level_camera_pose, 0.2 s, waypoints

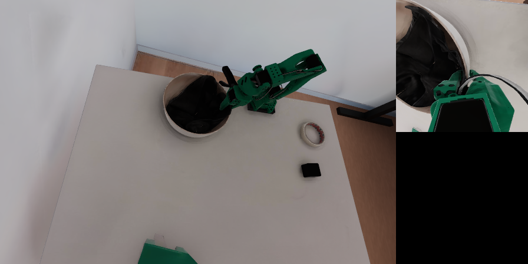R 211 508 295, -29 95 -9, 95 30 11, 12. Camera 549, 23 90 36, 97 -25 0
R553627324471595491595530511012

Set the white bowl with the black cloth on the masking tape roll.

R553627324471595491595530511000
